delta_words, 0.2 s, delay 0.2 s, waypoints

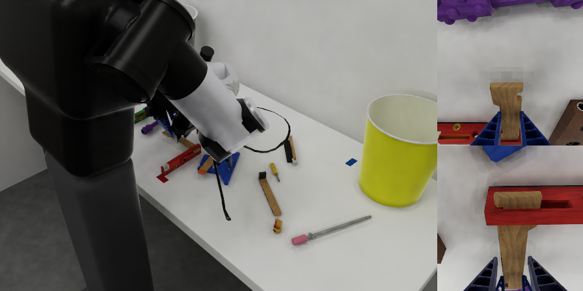R -118 792 1038, -26 94 24, -68 0 -73, 32. L -141 786 1060, 26 93 -25, 68 0 74, 21. Camera 822, -1 62 78, 100 1 0

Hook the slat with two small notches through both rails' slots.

R left 1 down 1 near 1 tipaway 0 close 2 L down 1 tipaway 0 close 13
